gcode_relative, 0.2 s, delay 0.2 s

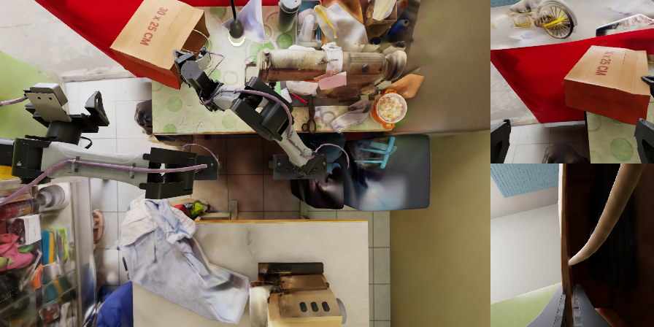R 397 241 168, 78 59 -22, -29 2 -96, 4. L 181 419 381, 92 4 -39, -1 -99 -12, 88. Camera 11 2 881, -1 0 -100, -1 -100 0

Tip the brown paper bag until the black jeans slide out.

T1 G91 G1 X7.1 Y3.0 Z-1.1 A3.2 B-1.9 C-3.9 S0.0
T2 G91 G1 X0.0 Y0.0 Z0.0 A0.0 B0.0 C0.0 S89.2
